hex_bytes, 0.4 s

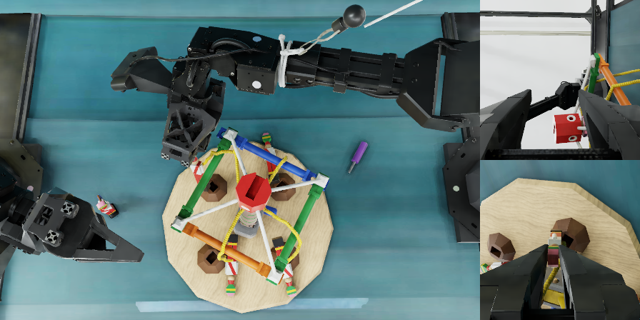R -76 657 206, -17 93 -34, 31 37 87, 8. L -123 494 29, 89 15 -42, -17 99 1, 38. Camera 775, 1 96 28, 100 -1 0

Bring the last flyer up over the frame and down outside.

800800800800800800F5A7B27CA8705FC6FAA84568
